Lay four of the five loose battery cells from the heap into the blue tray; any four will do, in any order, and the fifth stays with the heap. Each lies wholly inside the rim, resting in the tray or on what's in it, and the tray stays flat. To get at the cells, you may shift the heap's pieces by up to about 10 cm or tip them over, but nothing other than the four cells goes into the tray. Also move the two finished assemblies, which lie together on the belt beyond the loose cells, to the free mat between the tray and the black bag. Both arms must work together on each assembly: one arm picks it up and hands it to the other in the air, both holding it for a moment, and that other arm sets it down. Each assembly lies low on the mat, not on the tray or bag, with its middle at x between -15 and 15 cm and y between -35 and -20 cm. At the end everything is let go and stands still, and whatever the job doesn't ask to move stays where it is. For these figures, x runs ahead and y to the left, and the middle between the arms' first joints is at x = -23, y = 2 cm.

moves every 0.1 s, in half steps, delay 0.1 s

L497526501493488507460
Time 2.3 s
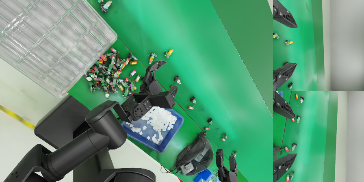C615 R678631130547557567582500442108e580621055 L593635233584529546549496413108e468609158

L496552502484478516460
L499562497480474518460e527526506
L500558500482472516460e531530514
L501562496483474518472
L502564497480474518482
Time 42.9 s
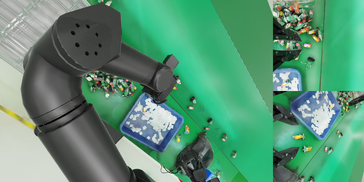C615 R643668114496577564600500506075e581587022 L565674223500600500573500432027e495570247

L503498502
L503498502
L503498502
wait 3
L509516508501510498500
L519534518501522498500
L516544516502520501500
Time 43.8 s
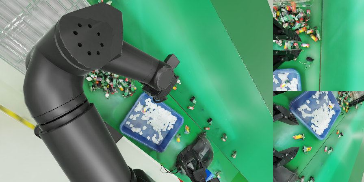C615 R643668114496577564600500506075e581587022 L568676225501600500568499427027e498571248

L508546510501512503500
L499546502
L496544499
L494538498
L495534497
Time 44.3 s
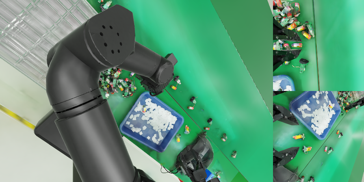C615 R643668114496577564600500506075e581587022 L570686227501600500564500423027e504574248

L495520497500500500473
L493508495499500502473
L494504498499500502482
L496502499500500500486
L497502498500500500486
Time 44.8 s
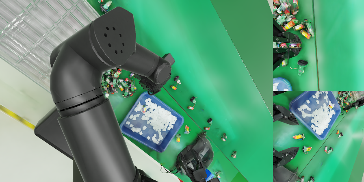C615 R643668114496577564600500506075e581587022 L569688226501600500564500423015e504575248

L497502498500500500486
L497470498
L497438498
L505418503
L509416504
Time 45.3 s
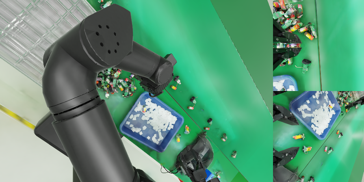C615 R643668114496577564600500506075e581587022 L568679226499600500564500423015e501573248

L509450504e482492498
L509482504e492504497
hold
hold
hold
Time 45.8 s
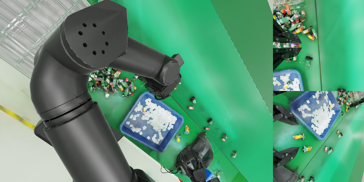C615 R643668114496577564600500506075e581587022 L569673226501600500564500423015e498571248

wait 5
L501500474500490500490
L504500447500482500490
L506500424497480501490
L504502420497480501490
L504502420497478501490
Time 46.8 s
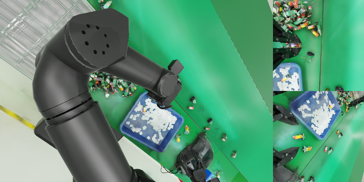C615 R643668114496577564600500506075e581587022 L571673214501600501577500436015e500575247

L502504419497478501490
L505504419497478501490
L503502417497480501490
L503502417497480501490
L502502419497478501490
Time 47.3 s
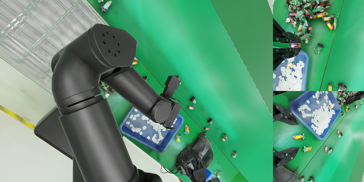C615 R643668114496577564600500506075e581587022 L573673198501600501587500451015e507584245

L502502419497478501490
L500502418496478502490
L501502416496480502490
L503502417497480501490
L501512421497480501490e580544465
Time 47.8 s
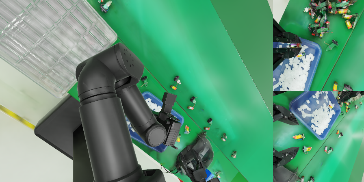C615 R643668114496577564600500506075e581587022 L575673180501600501596499471015e518598238

L498522428496480502490e594526469
L503514461500490500490
L501524481
L500534490502498501490
L495536489e527500492
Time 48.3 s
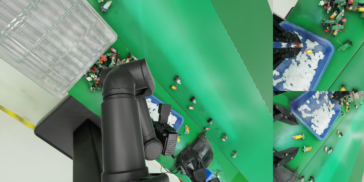C615 R643668114496577564600500506075e581587022 L575679169500600500598500480015e531603233

L497528491500496500490e534494496
L503514499
L500514500
L500516500
L498516499e521490502
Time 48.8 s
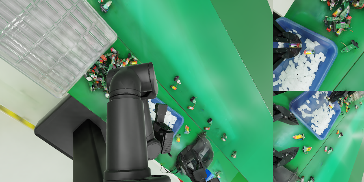C615 R643668114496577564600500506075e581587022 L575683169501600500598499482015e535603232

L498516499e524486504
L503512502
L499512502
L500508500500502500514
L498504499499502502512e513492502
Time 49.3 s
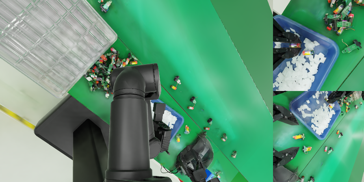C615 R643668114496577564600500506075e581587022 L575686169501600500598499481015e537602232

L499502502500500500510e515492503
L503498502
hold
hold
hold
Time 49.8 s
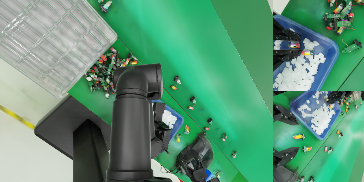C615 R643668114496577564600500506075e581587022 L575687169501600500598499481025e538602232

hold
hold
hold
hold
L500474500500500500522
L500448500500500500522
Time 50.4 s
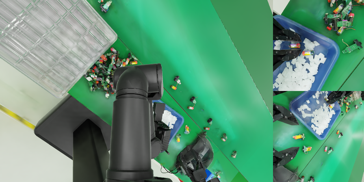C615 R643668114496577564600500506075e581587022 L574685169500600500598500482030e539600233

L503436509500498500517
L501438520500494500506
L502460543501486498500
L504478558499482497500e464466536
L500492568500478500500e446468536
